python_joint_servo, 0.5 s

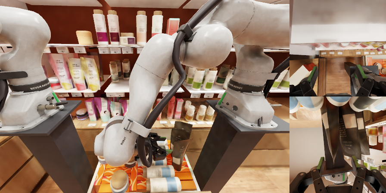R joints 102 85 0 -66 0 78 4, -76 -135 383, 20 -94 -29, 98 20 3, 68. L joints 27 -86 32 -157 15 97 39, 137 683 956, 49 -1 -87, 1 -100 2, 91. Camera -427 -3 851, 89 -3 -46, -2 -100 1
right.servo_j([1.786, 1.490, 0.005, -1.148, 0.004, 1.359, 0.066])
right.gripper.move(0.068)
left.servo_j([0.465, -1.506, 0.564, -2.740, 0.265, 1.693, 0.673])
left.gripper.move(0.091)

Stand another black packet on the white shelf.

right.servo_j([1.770, 1.514, 0.016, -1.120, 0.035, 1.358, 0.083])
